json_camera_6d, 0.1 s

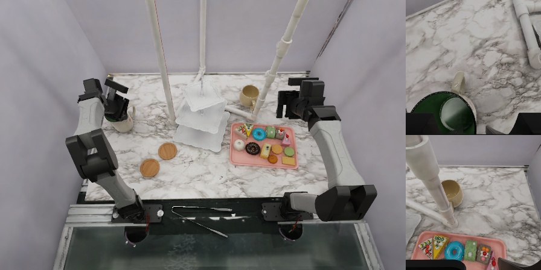R 334 -90 888, -2 -31 95, 100 -2 1, 74. L -360 -82 1003, 26 -7 96, 88 42 -21, 32. Camera 961, 0 -49 -87
{"right": {"position": [0.334, -0.090, 0.888], "rotation": [-0.019, -0.949, -0.314, 1.000, -0.023, 0.011], "gripper": 0.074}, "left": {"position": [-0.360, -0.082, 1.003], "rotation": [0.389, -0.906, -0.167, 0.883, 0.418, -0.211], "gripper": 0.032}}

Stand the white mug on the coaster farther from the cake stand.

{"right": {"position": [0.334, -0.090, 0.888], "rotation": [-0.019, -0.949, -0.314, 1.000, -0.024, 0.011], "gripper": 0.074}, "left": {"position": [-0.360, -0.079, 1.014], "rotation": [0.388, -0.907, -0.166, 0.884, 0.417, -0.211], "gripper": 0.032}}
